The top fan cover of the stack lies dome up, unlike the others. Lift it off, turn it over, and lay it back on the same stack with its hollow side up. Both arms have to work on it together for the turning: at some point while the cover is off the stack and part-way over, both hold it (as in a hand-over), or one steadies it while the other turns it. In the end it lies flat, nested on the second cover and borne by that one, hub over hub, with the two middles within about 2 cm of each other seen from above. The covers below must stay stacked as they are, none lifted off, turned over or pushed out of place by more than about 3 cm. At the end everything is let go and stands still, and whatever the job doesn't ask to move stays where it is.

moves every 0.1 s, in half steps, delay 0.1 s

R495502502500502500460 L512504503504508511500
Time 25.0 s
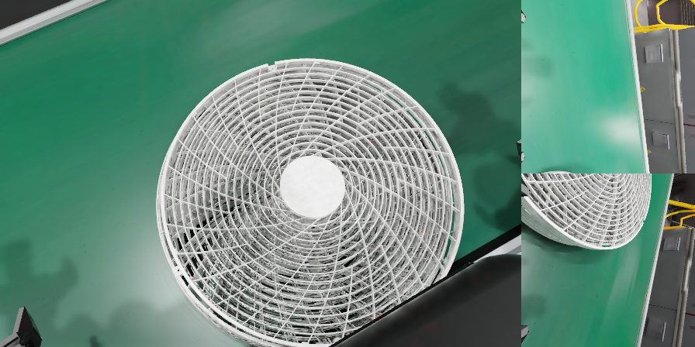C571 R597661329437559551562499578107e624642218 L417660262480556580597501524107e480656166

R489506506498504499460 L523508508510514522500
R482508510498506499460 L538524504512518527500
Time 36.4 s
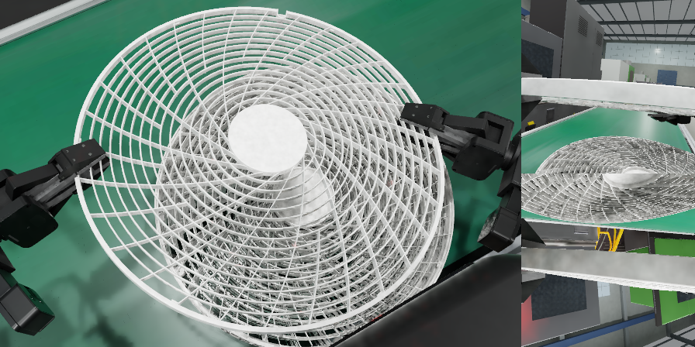C571 R552650324410506542499401513021e648624238 L456634304577505563503599489013e423630197

R504442491451478491490 L508480493451512491490
R505438489446476493482 L509476489448512489490
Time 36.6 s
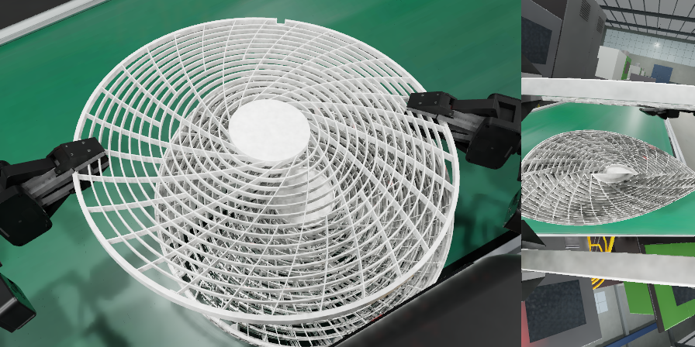C571 R552644324407514535496404529018e651617243 L456632303580511559507596472013e420625198

R504440491444474492483 L510474487447512487490
R504442491443474494484 L511476485447512482490
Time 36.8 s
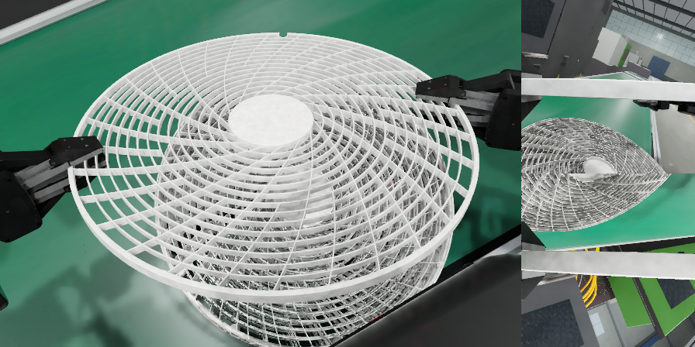C571 R553634324405523520491416553016e655608252 L457629302584519551512585448012e416619197

R503446493443476496485 L510476487447510480490
R504454495442480498485 L513480486447510480490
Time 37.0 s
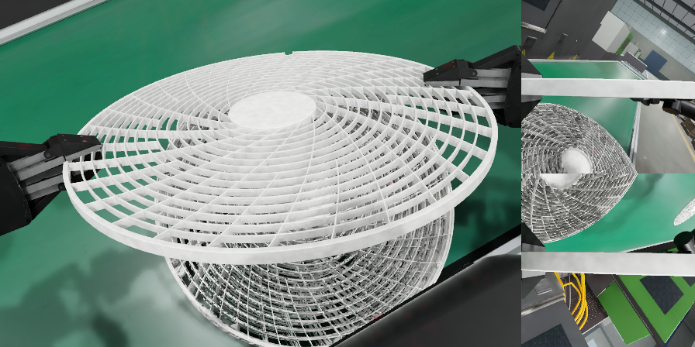C571 R553629323404526509486425565015e656603256 L458626301587520546516575436012e415617197

R503456499441480499490 L514482484448508479490
R504472502440482501490 L513486482447506476490e495492491
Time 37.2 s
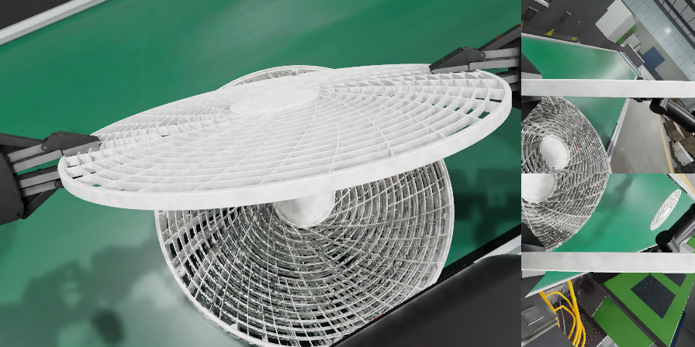C571 R553624323404526497482442579015e656599262 L459624300590520539520559422013e414614197

R504484502442484502490 L513490482448506474490e497494492
R505492504439486503490 L514492484450502470490
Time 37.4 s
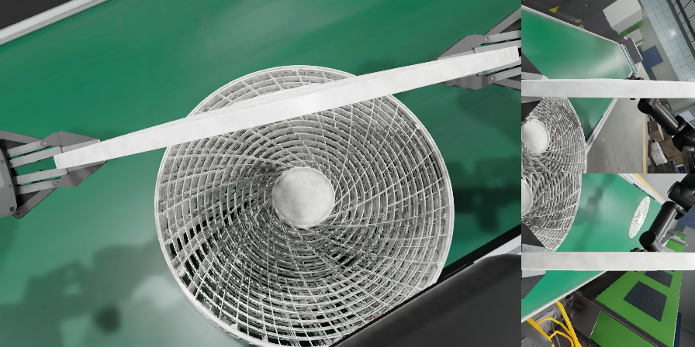C571 R553621324404523485477460589014e655596266 L461621298592518534524541412014e413613196

R505494504439488503490 L512498483449500472490
R504500506439490503490 L512502483450498470490
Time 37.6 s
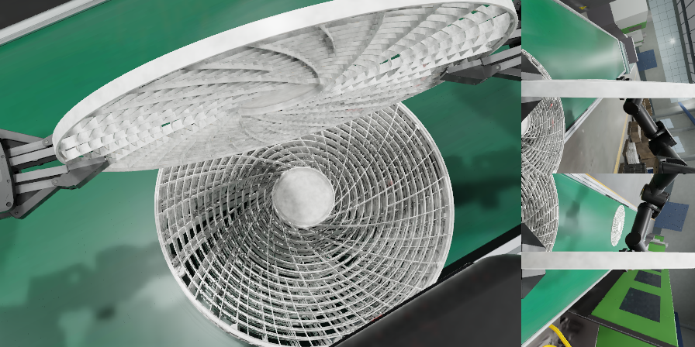C571 R554620325404517476473481595014e654594271 L462620297594513531528520406013e413612195

R503502508437492502490 L511504485449498468490
R503508508437494502490 L510512487449496468490
